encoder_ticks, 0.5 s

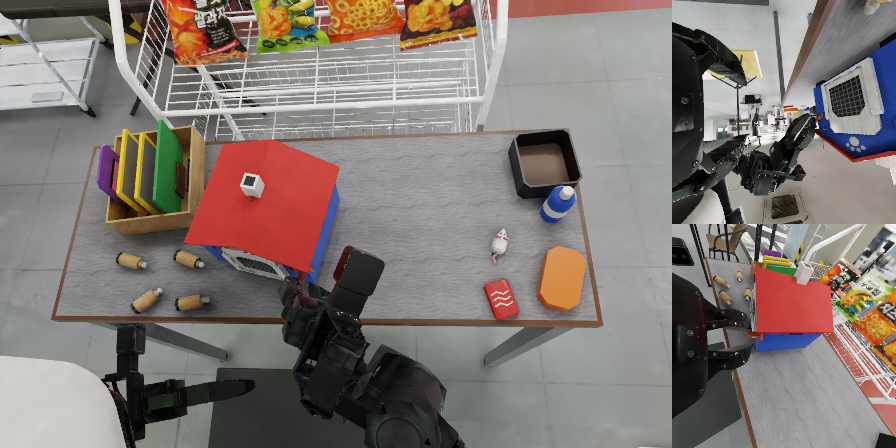R joints 19 -23 22 -137 -80 30 -59, 329 -50 101, 59 29 -75, -22 -84 -50, 25. L joints 26 3 8 -114 23 80 -68, 182 23 77, 18 -98 -13, -8 -15 99, 93. Camera 135 -192 839, 37 11 -92, 0 -99 -12
2269,1782,2295,494,1136,2389,1373,25,2342,2083,2134,753,2306,2953,1269,93

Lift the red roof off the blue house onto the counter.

2217,1677,2224,395,926,2477,1260,46,2342,2083,2134,753,2306,2953,1269,93
